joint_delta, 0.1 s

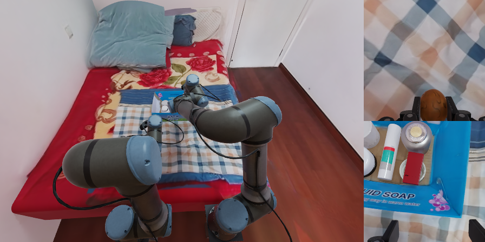R joints -69 -117 -91 -46 87 12, 713 -106 190, 30 4 -95, 15 -99 1, 85. L joints -89 -100 -131 -26 102 -40, 476 155 106, 23 22 -95, 66 -75 -1, 33. Camera -95 -42 987, 65 -1 -76, -5 -100 -3

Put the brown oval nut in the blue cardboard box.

R483592371544523416503 L496490608417485567467
